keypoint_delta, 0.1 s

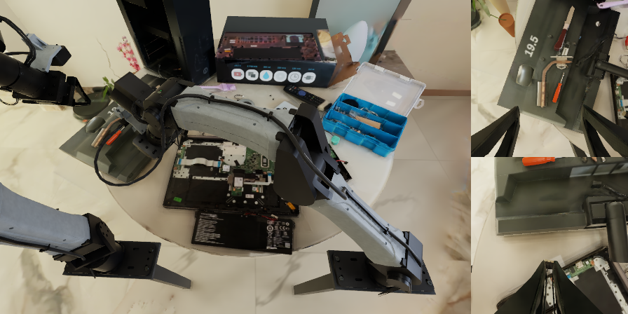R -229 458 351, -44 86 25, 51 1 86, 10. L -416 347 420, 6 87 49, 99 0 -13, 71. Camera 556, -2 82 57, 100 3 0

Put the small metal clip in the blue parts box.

R501508500507502507497502489 L500500500495500501504500499
